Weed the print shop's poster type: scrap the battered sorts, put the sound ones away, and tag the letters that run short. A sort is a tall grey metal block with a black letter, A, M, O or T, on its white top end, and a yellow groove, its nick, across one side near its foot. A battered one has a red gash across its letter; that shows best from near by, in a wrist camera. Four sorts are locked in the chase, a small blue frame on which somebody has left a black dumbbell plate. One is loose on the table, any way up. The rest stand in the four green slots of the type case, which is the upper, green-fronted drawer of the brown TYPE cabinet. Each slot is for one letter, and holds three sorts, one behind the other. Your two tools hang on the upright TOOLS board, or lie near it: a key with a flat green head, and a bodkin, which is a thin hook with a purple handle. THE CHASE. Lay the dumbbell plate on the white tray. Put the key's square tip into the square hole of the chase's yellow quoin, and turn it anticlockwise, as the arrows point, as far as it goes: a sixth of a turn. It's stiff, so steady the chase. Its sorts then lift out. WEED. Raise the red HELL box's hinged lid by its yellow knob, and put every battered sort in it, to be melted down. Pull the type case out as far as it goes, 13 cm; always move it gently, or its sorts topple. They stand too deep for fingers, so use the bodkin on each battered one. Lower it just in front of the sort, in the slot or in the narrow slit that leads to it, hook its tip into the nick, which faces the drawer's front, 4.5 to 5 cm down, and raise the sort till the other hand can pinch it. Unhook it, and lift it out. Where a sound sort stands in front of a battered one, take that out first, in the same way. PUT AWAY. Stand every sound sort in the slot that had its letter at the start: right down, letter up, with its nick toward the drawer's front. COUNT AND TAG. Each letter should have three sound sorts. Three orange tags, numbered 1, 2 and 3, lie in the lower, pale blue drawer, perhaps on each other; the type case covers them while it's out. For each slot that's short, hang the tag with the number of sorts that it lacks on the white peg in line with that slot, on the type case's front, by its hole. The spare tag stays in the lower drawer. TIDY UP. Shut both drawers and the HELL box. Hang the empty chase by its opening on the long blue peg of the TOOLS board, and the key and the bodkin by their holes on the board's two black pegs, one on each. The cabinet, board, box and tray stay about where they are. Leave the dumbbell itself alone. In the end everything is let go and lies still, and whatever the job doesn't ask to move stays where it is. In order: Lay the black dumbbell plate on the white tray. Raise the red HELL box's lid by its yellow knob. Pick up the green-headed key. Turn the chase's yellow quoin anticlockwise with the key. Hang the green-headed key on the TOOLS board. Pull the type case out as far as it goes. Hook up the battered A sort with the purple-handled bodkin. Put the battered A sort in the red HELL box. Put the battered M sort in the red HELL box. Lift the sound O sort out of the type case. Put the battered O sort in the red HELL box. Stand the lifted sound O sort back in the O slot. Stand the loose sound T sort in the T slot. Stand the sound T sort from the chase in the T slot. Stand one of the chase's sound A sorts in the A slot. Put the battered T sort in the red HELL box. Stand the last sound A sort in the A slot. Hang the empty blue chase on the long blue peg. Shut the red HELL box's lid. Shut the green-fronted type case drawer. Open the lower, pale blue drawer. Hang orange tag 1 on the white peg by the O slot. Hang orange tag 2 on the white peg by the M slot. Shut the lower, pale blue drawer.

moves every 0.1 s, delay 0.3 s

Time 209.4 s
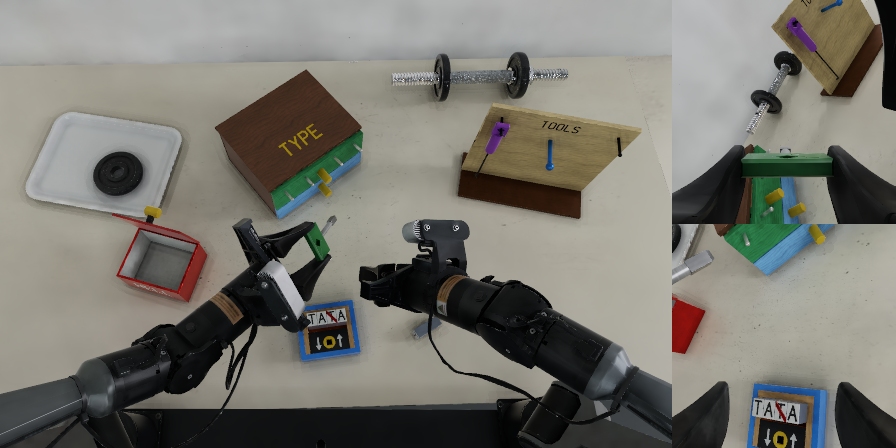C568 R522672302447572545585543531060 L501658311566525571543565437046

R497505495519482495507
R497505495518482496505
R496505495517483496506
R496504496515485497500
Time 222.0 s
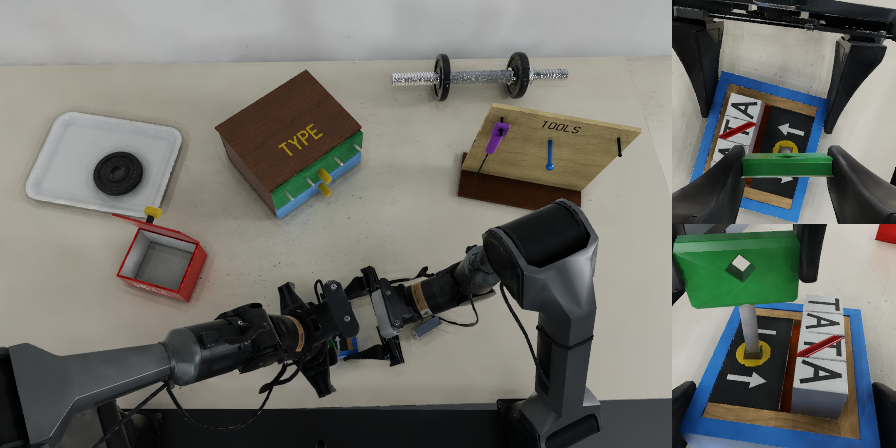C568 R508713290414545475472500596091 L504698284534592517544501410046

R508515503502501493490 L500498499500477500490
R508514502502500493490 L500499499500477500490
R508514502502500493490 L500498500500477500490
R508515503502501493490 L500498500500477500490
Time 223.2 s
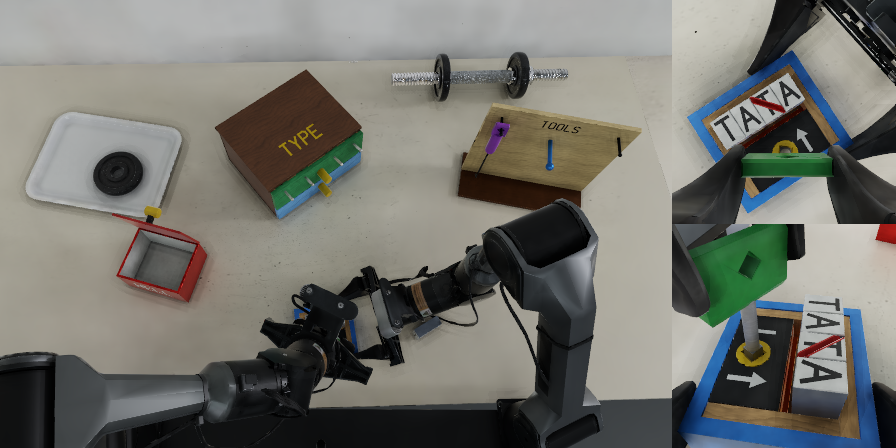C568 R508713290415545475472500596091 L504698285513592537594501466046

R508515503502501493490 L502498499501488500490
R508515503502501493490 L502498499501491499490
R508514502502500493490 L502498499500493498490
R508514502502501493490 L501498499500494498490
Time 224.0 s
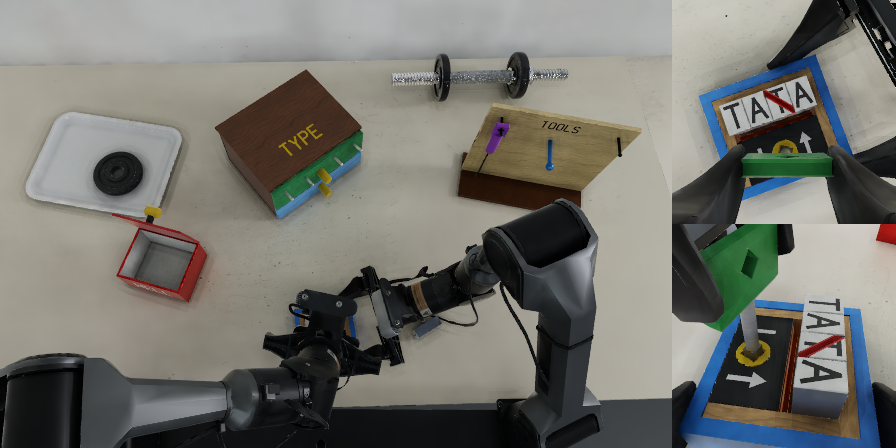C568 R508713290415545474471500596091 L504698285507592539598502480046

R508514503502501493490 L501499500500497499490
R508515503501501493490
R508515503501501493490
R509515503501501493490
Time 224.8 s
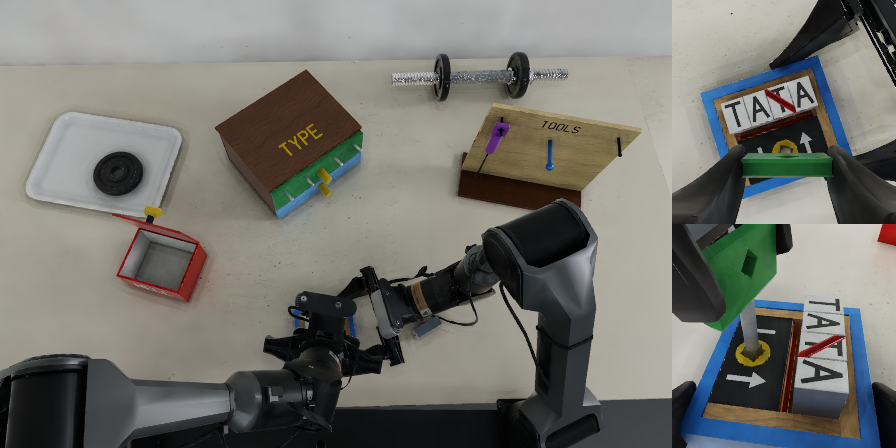C568 R508713290415545474471500596091 L504698284505592540599502483046

R509515503502501493490 L499499501500511500490
R509515503501502493490 L499499501500514500490
R509514503502501493490 L499499500500515500490
R509514503502501493490 L499499500500516501490
R509515503502502493490 L499499500501514501490
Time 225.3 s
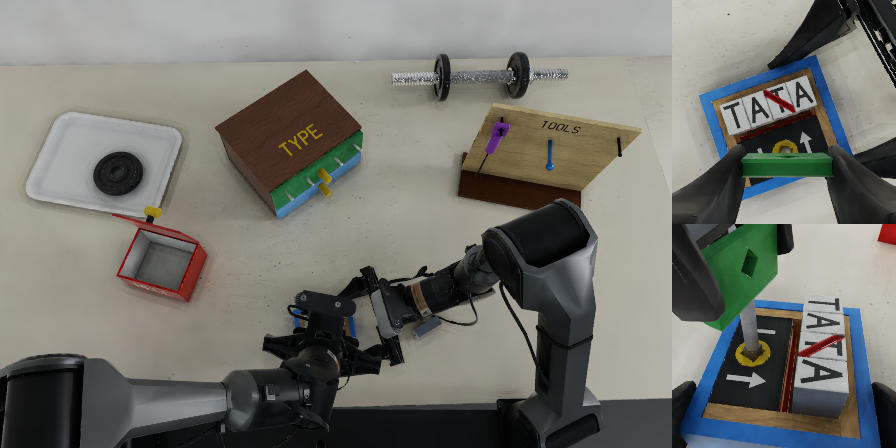C568 R508713290415545474471500596091 L504698284508592539598501479046

R509515503502502493490 L499499500501511502490
R509515503502501493490 L499497500501510502490
R509514503502501493490 L499496500502509502490
R509514503502501493490 L500494500502509502490
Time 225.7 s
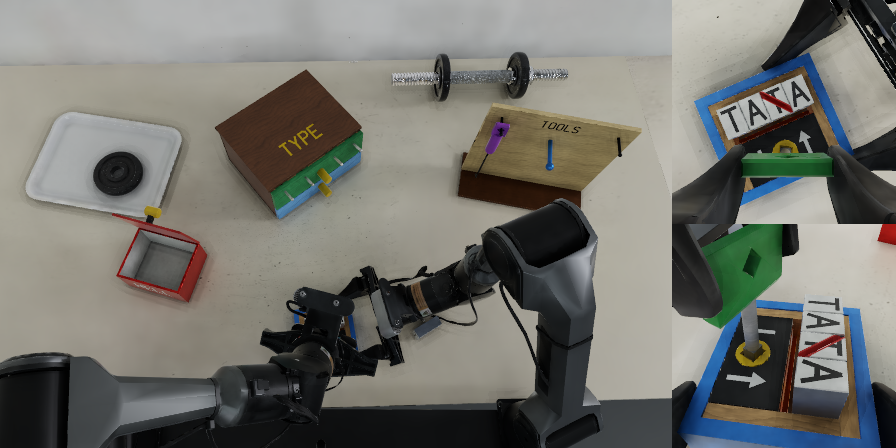C568 R508713290415545474471500596091 L504698285511592537596499474046

R509515503502501493490 L499493500502509502490
R509515503502501493490 L499490500502509502490
R509514503502501493490 L500487501502509502490
R509514503502501493490 L500485500502508502490
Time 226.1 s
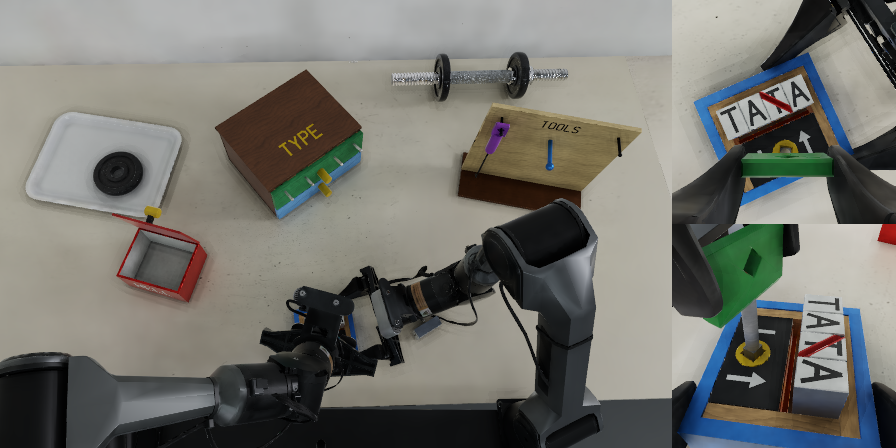C568 R508713290415545474471500596091 L504698285511592537596499473046

R509515503502502493490 L501485500502509502490
R509515503502501493490 L500490500502509503490
R509514503502501493490 L499494500503509503490
R509514503502501493490 L497497501503509504490
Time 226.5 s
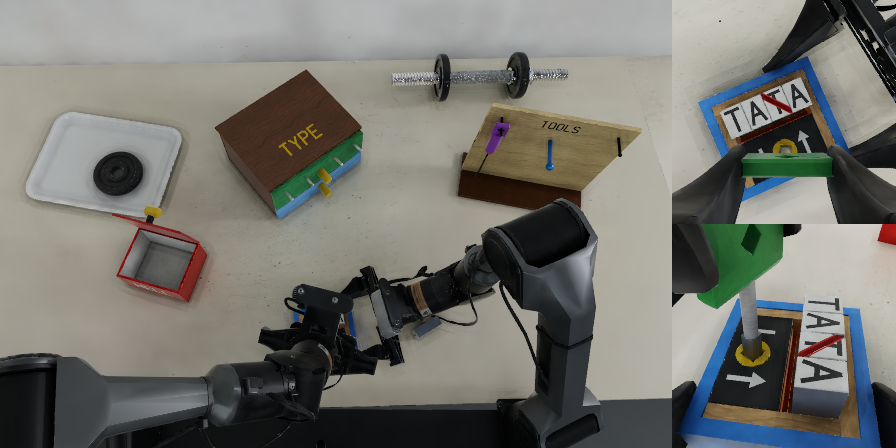C568 R508713290415545474471500596091 L504694285513592537597497474046

R509515503502501493490 L496497501503509504490
R509515503502501493490 L496497501503509505490
R509514503502501493490 L496498501503509505490
R509514503502501493490 L497499501503509504490
R509515503502501493490 L498499501502507503490
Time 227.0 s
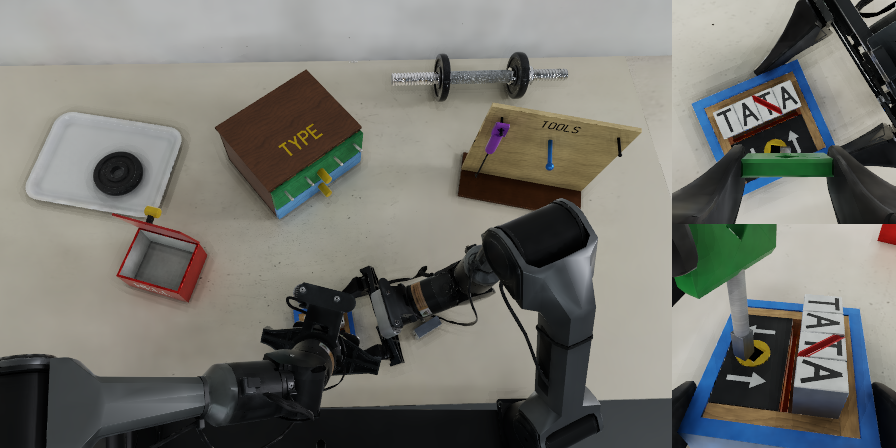C568 R508713290415545474471500596091 L505693284514592536596496473046

R509515503502501493490 L498500501501505502490
R509514503502501493490 L498501500501503502490
R509514503502501493490
R509515503502501493490
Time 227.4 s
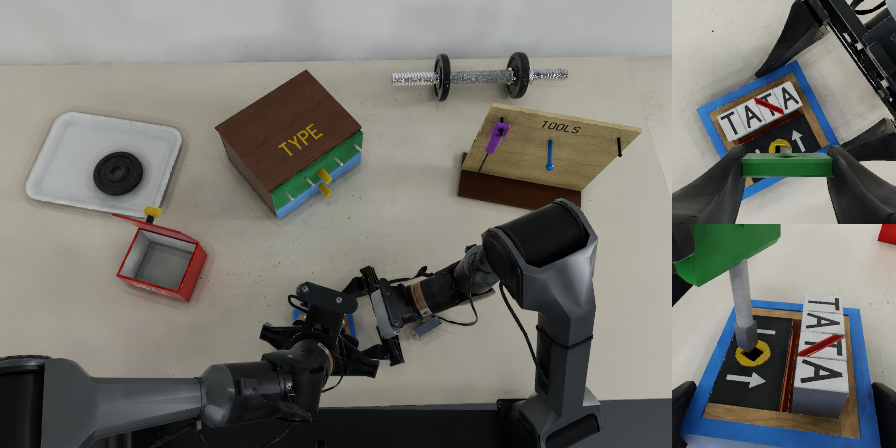C568 R508713290415545474471500596091 L504692284514592537594499467046

R509515503502501493490
R509514503502501493490
R509514503502501493490
R506511502501501495490 L500490500
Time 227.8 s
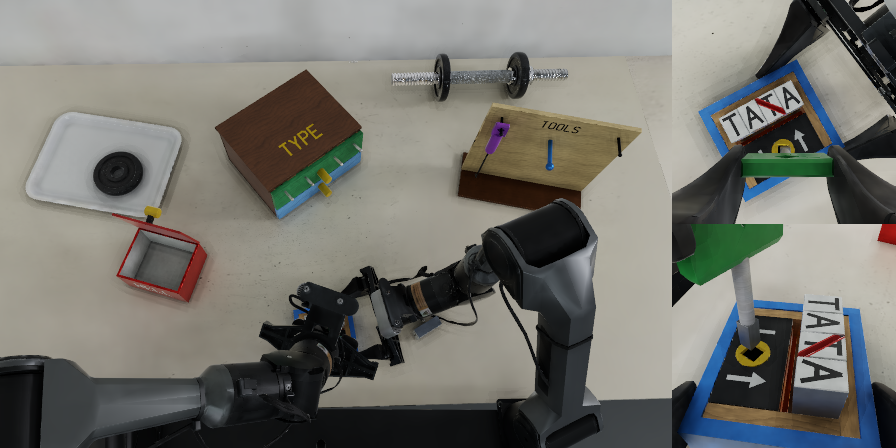C568 R508713290415545474471500596091 L504693284513592537594500466046

R504508500501501496490 L500479501499501500490
R503505500501501497490 L501479504496508502490
R503503500501501498490 L503484506492514504490
R503504501 L503490508490519505490
R503504501 L503493507489521504490
R503504501501501498514 L504494507490523501490
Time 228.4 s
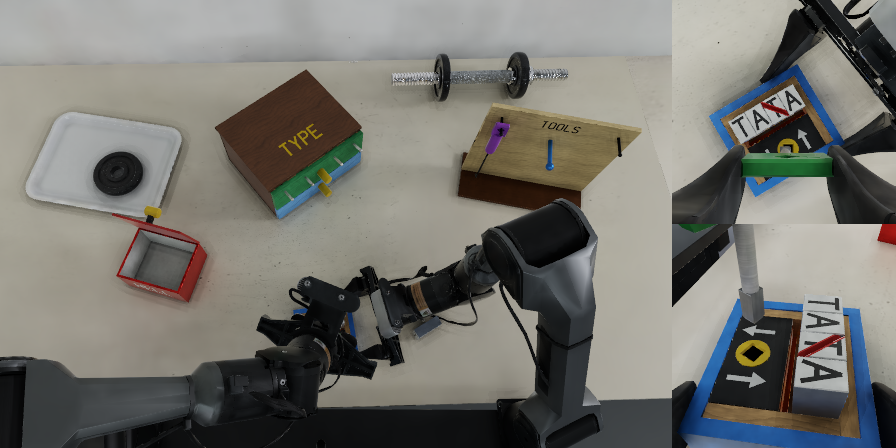C568 R508713290415545474471500596091 L504688286513593534591503458046

R503504501501501498514 L505494507490523499490
R503502501501501498510 L506493507492523497490
R499495500 L508492508493523495490
R506488502 L508493508494523493490
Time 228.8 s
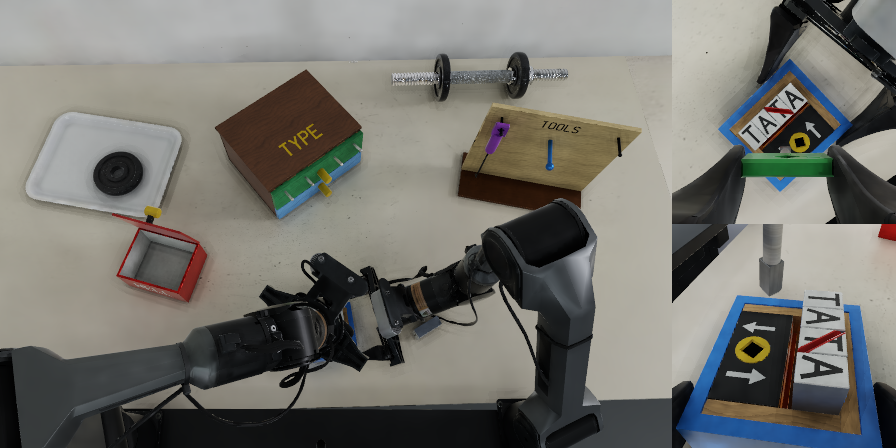C568 R509716290417549475471500596103 L502686288515597518575501434046

R514482505499501502500 L508493509494523492490
R522475506 L508493509496523490490
R527471503498501501500 L508493509497523489490
R521468501499506500500 L508493509499522488490
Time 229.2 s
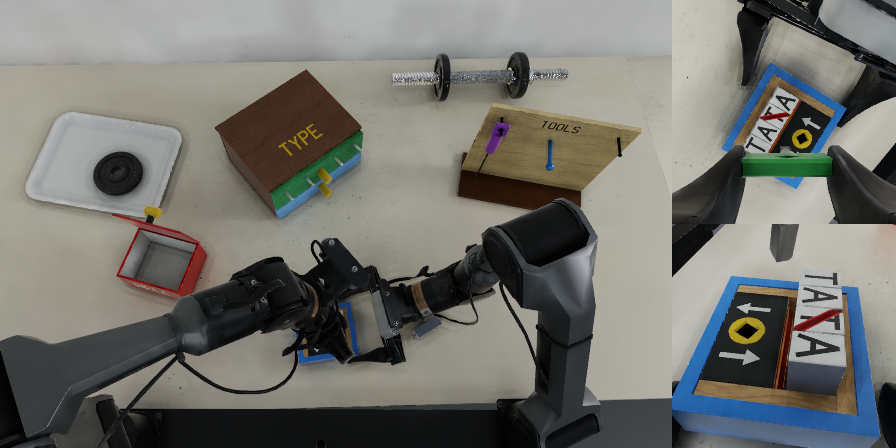C568 R511713293416549477473498596103 L502684291523597506554492416046

R513466499499512499500 L509493509500522487490
R504465499500516498483 L508494509501520486490
R500468502501517498483 L508495509501518487490
R498475504501515499491 L506497507501513490490
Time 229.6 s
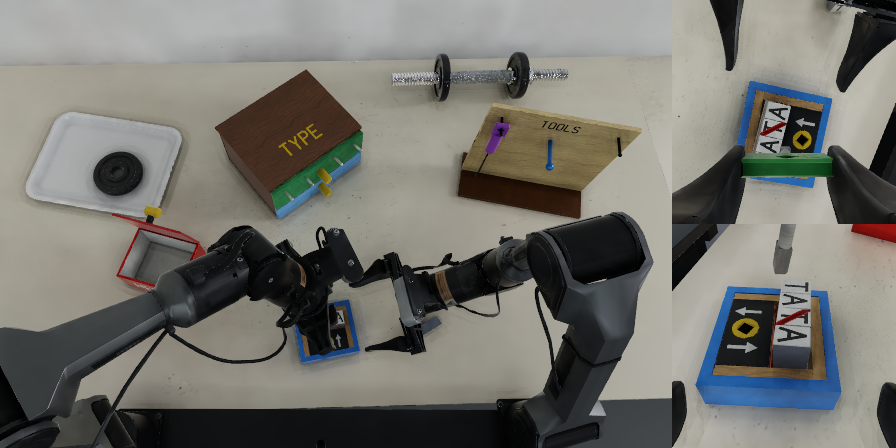C568 R517705294415550482478498598103 L503683293533594498532487406046

R497480505499513500460 L506499506502511490490
R497483505498512501460 L505499505502509491490
R497485504497512501461 L504499506502509491490
R497487504497510501479 L505498507502507492490
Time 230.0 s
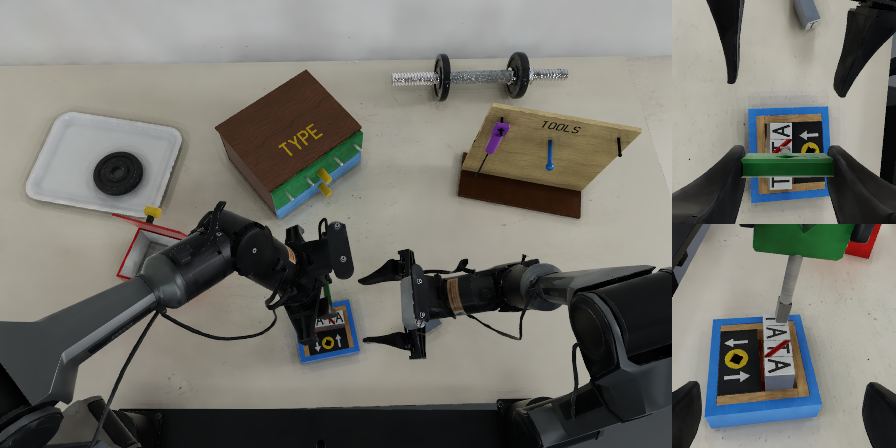C568 R517696296415552500497496600063 L504681295544590493510488401046

R498492502498506501492 L504499506500503494490
R498493501498505501500 L504500505501504493490
R498492501498506502500 L504499506502506492490
R497490501498507502500 L504499507504509490490
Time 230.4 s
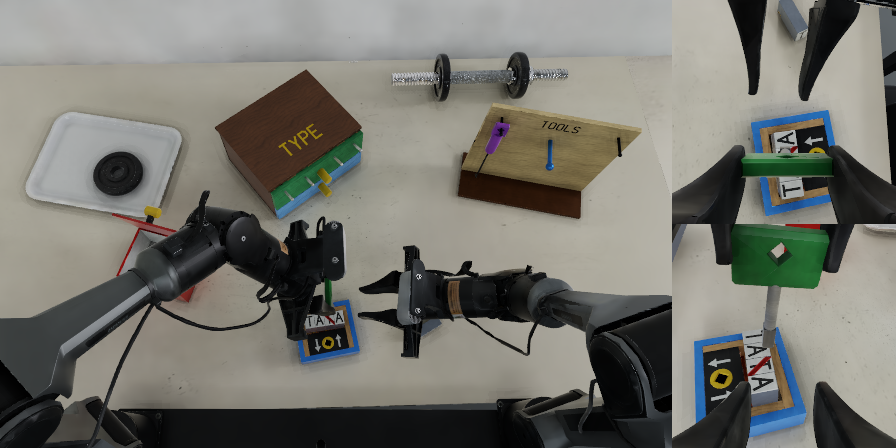C568 R517693298415552507507498600033 L504680297549587492500491400046

R498492501498505502500 L505498508505509489490
R499495500498503501500 L505498508505509489490
R499497499 L504499507503505492490
R499497498 L504499506501501495490
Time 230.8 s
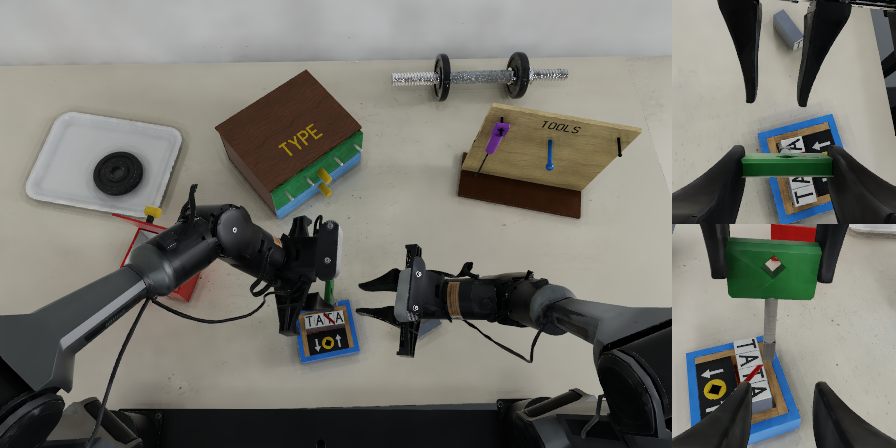C568 R516691298415552512513499599033 L505680298556582491487498401046

R499497498 L503500504499498497490
R499497498 L503501503498497498490
R499498498 L503501504498497498490
R499499498 L503500504499497498490
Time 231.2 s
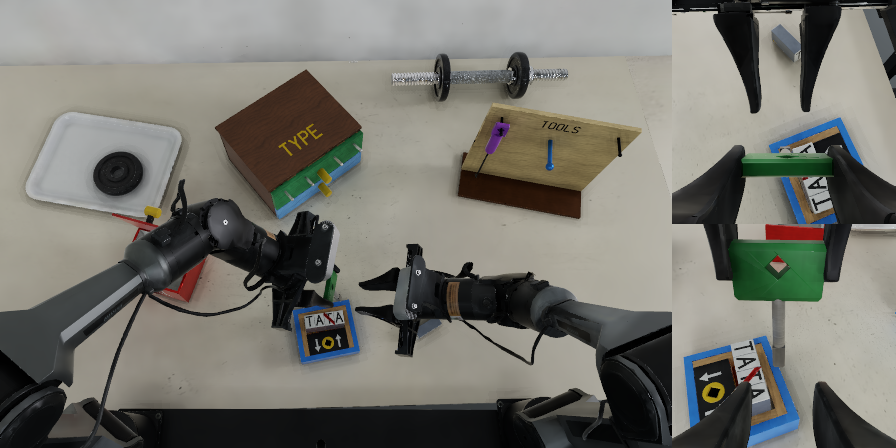C568 R516690298415552512514499599033 L505679299559580491482502402046

R500499499 L502500504
L501500503
hold
hold
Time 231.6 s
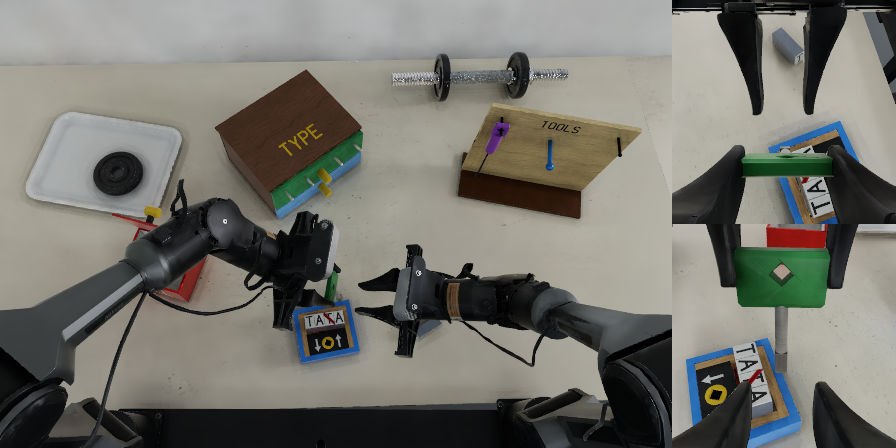C568 R516690298415552512514500599033 L505679299561579491484501401046

hold
hold
hold
hold
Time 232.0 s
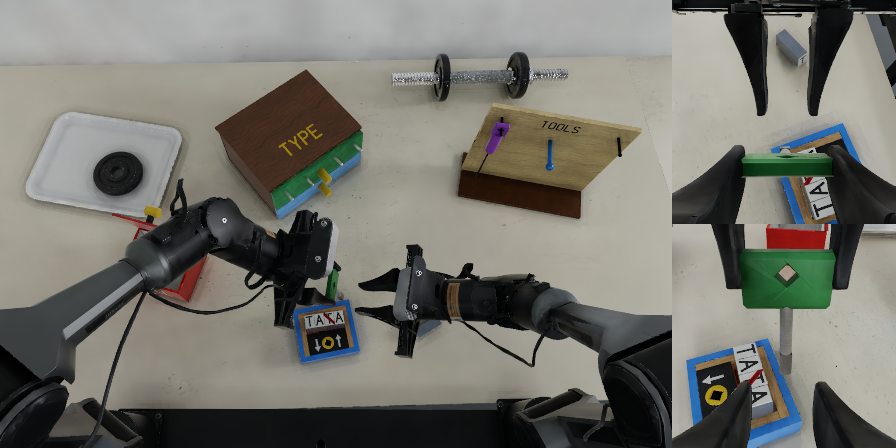C568 R516690298415552512514500599033 L506680300561579491485501401046

R492501501500498501500
R486502503500497502500
R486502504499498502500
R486502506
R487502506
R488503506
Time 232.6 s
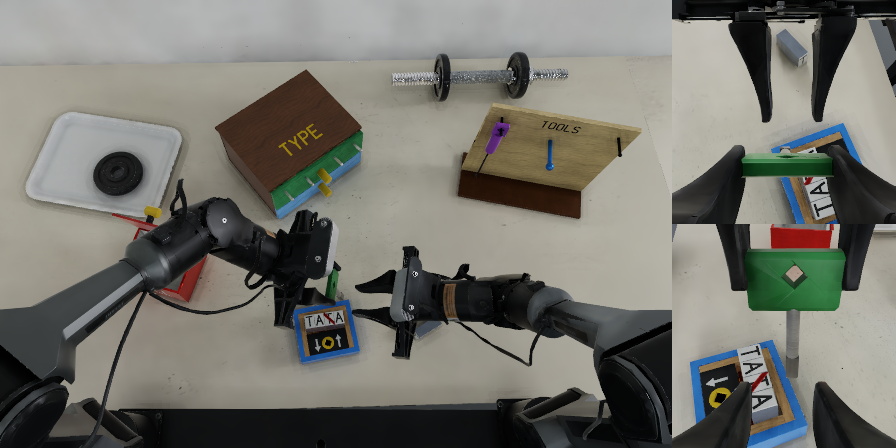C568 R513691298415551510513502599033 L506680300561579491485501401046

R489503506
R491503506
R491504506
R491505506
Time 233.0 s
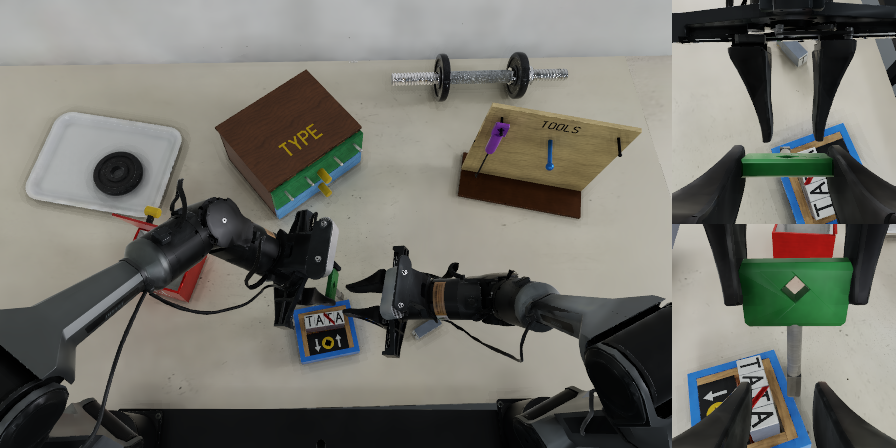C568 R510692298414550509512503599033 L506680300561579491485501401046

R492504506
R495503505
R497502505
R498502505
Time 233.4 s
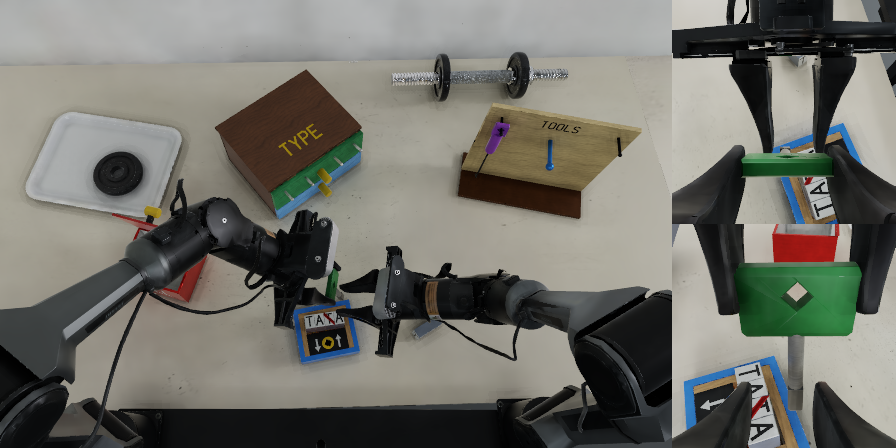C568 R508693298414550509512503599033 L506680300561579491485501401046

R498502504
R498501504502499500467
R498501504501500500467
R499501503501500500482
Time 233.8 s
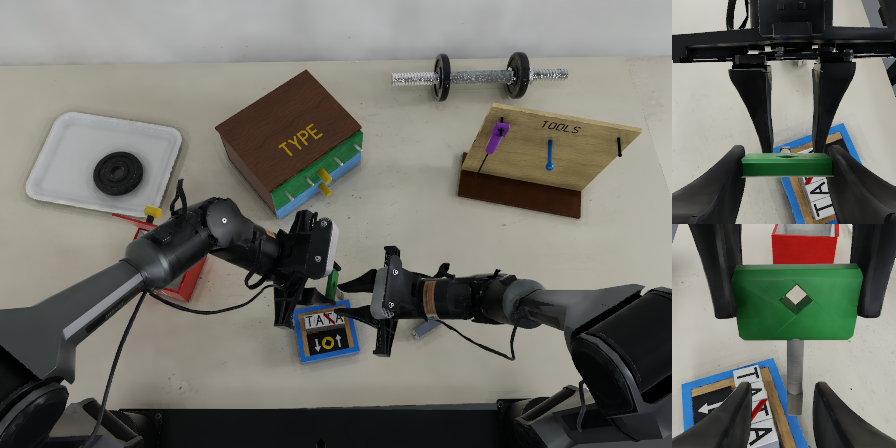C568 R508693298414550509512503599033 L506680300561579491485501401046

R499500500500500500493
R500500500500500500493
R500500500500500500493
hold
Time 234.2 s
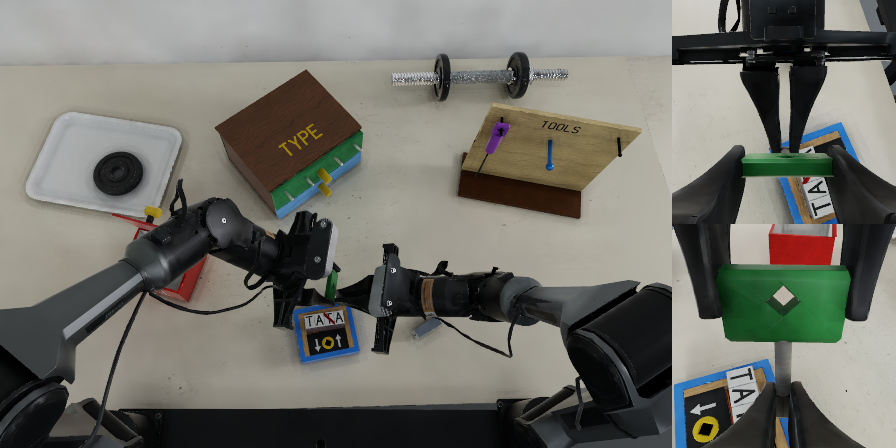C568 R507693299414550510512501599007 L505680299561579491485500401046

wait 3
L501500500500500500519
L501500500500500500519
L500500500500500500512
hold
hold
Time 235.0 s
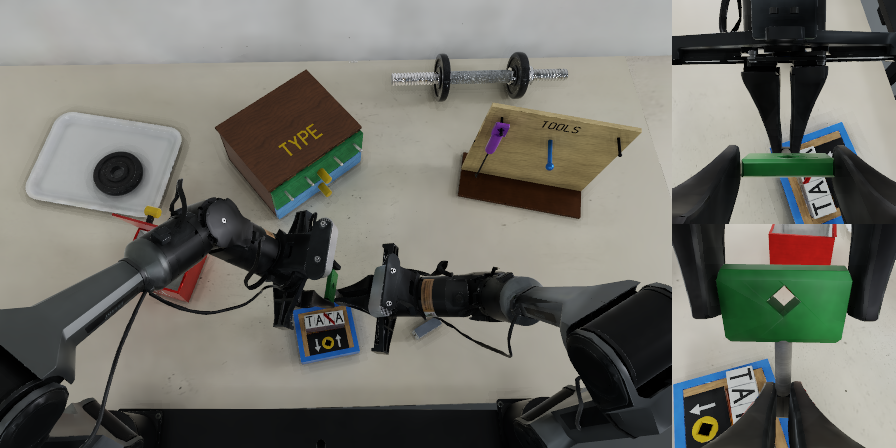C568 R507693299414550510512501599007 L505680300561579491485501401062

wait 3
L494492501
L487484502
R510499504499505500493 L481475505500498501500
R521499508499510500493 L476470507501495502500
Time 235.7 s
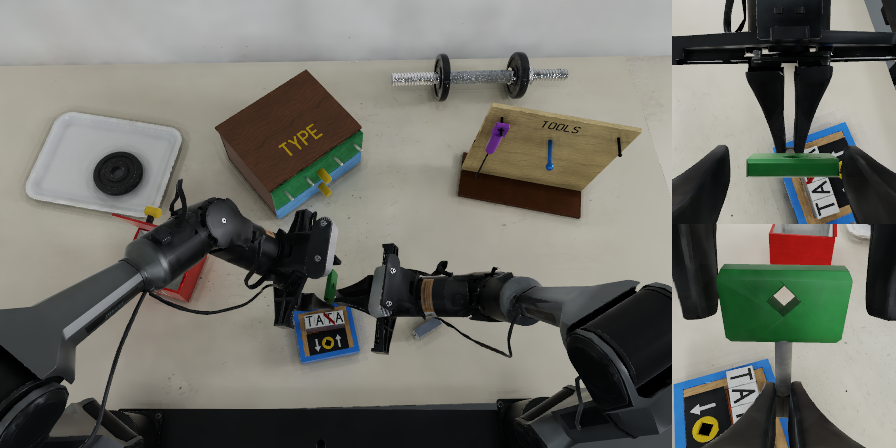C568 R507693299414550510512501599007 L505680300561579492485501401063

R533498511499516500493 L479475510502489503500
R541497512499520500493 L484482512502485503500
R533498509499516500493 L489489510502487503500
R534498509500517500493 L491490514502484502500
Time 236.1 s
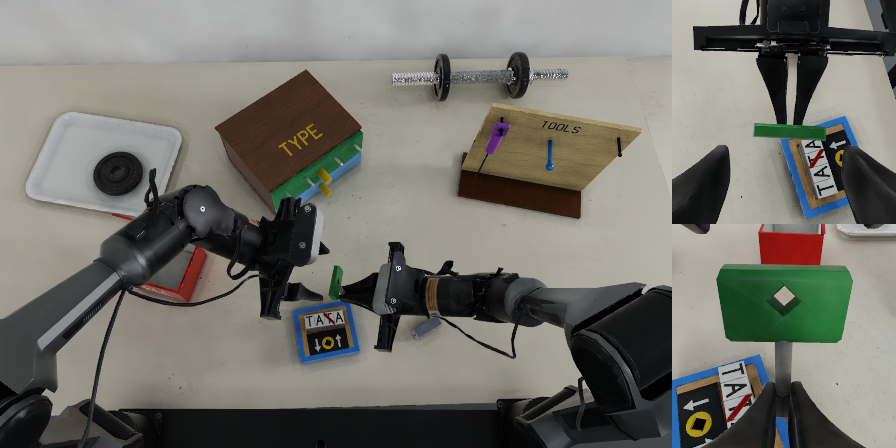C568 R513693302416550519523502597007 L499671303561579497493502400063

R538498510500519500493 L491489518504481501500
R530499507500515499493 L492491515503485500500
R532499507501516499493 L491492517503484499500
R537498509501518500493 L489493518503481498500
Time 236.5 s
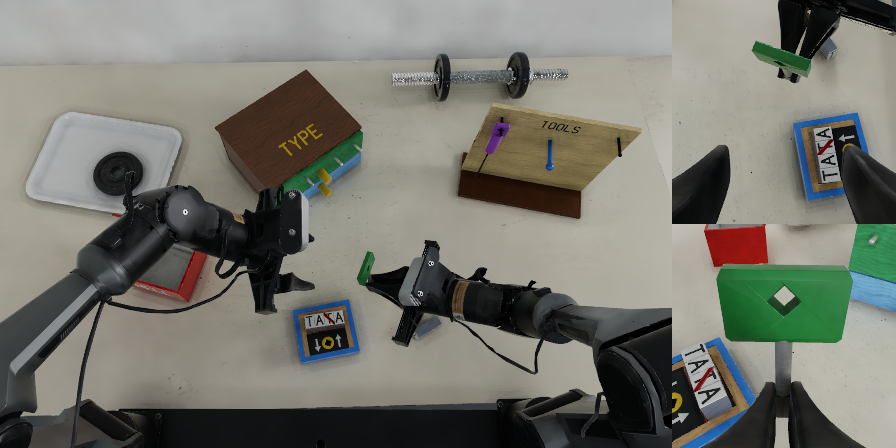C568 R523692306420550533540503592007 L496668307559581507508502400063

R530499506501515500493 L490495515502484499500
R531499507501516500493 L490497516502483498500
R536498508502518500493 L490498517502482498500
R529499506501515500493 L492498513502486498500
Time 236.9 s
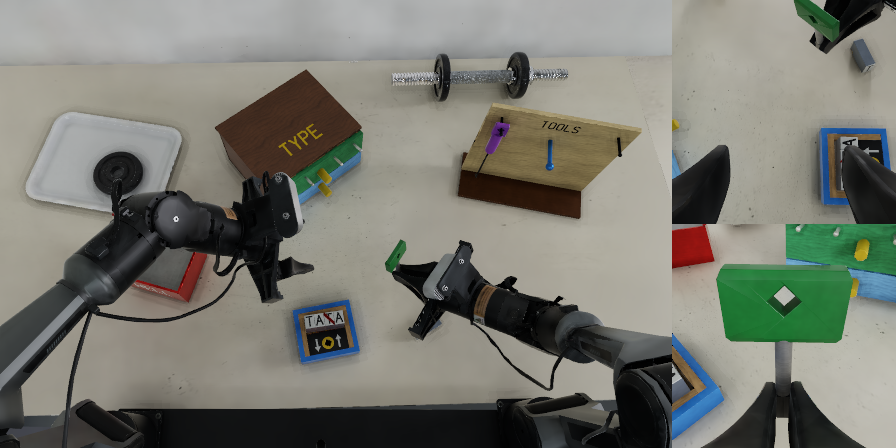C568 R534691311428549549558502582007 L495665312558579520528504404063

R531498506501516500493 L491499515503484498488
R536498508502518500493 L490500517503482497488
R530499505501515499493 L491501514502485497494
R531499506501515499493 L492502515503485496489
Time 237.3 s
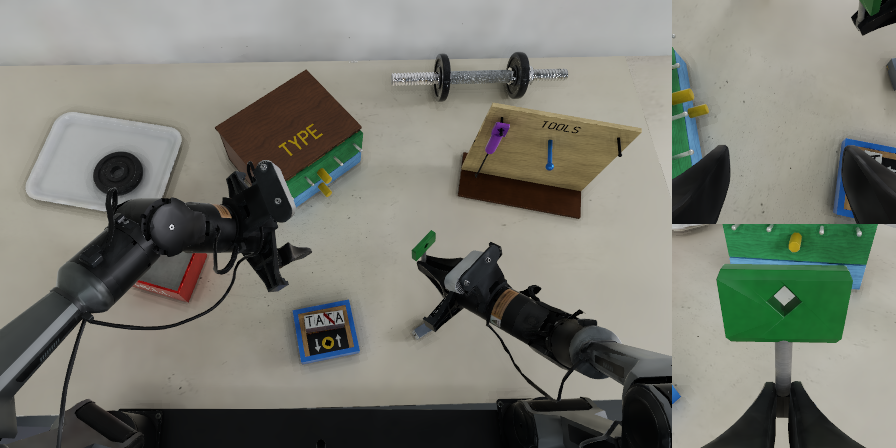C568 R544690315438548562572502570007 L492665318555577532545505411055

R536498507502517499493 L491503516503484495489
R530499505501515500493 L492502514503486496495
R532499505501516500493 L491502515503486495492
R536498507501517500493 L490502518503484495493
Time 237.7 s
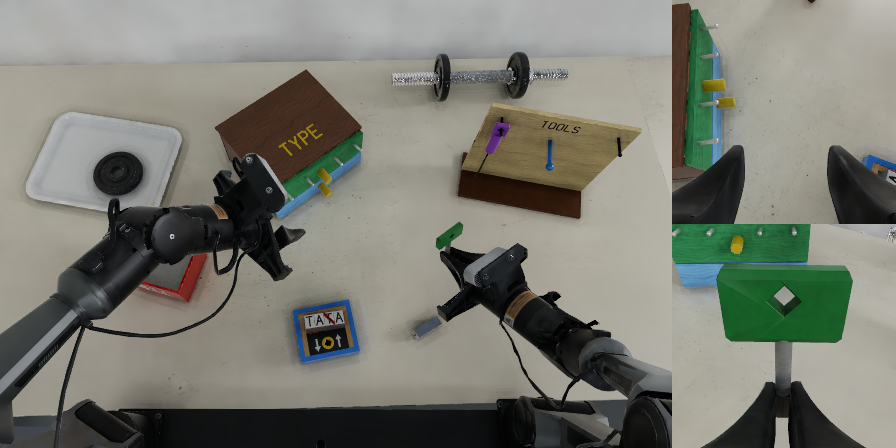C568 R555689318451547573583500555007 L490667323552574542560503420042

R533499506501515499493 L491502516503486495500
R534499507501515499493 L492502513503488496500
R538498508501516499493 L494503511502491497500
R537498508501516499493 L495504509502493497500
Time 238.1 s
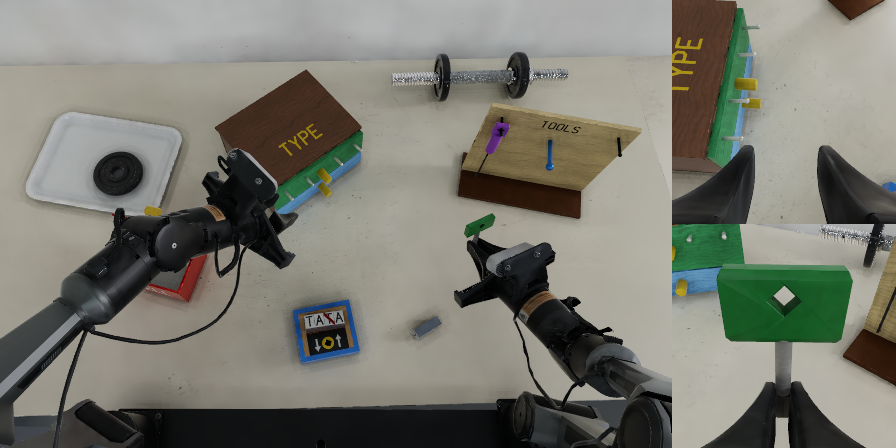C568 R564688322463546581591500541007 L487667327549571551571501430036

R539497510501516500493 L497504505501496499500
R542497512501516500493 L498503503
R543497512501516499493 L498502501
R543497512501515499493 L498502501
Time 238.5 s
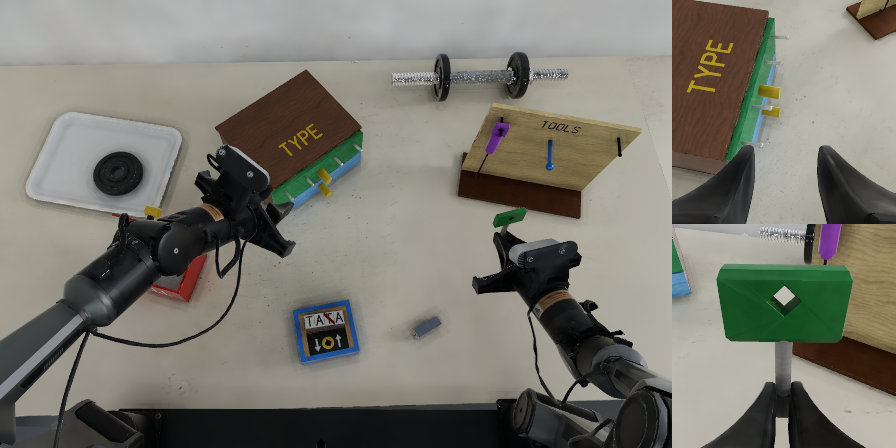C568 R577687326480545587597500523007 L486667330547568556577500436036

R544497512501515499493 L498502501
R544497512501515499493 L498502501
R545497512501514499493 L498502501
R544497511501513499493
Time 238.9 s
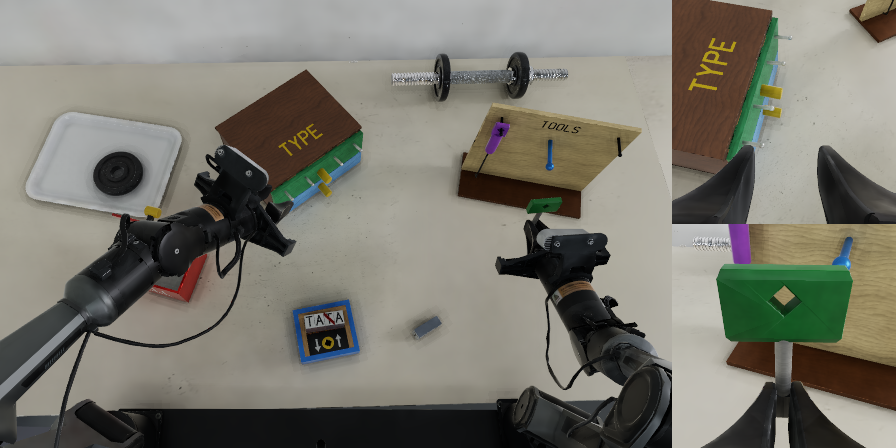C568 R590686331495544590600500506007 L486668330547568556577499437036

R541497510501512499493
R529498506501508499493
R524498505501507499493
R522499504501506499493
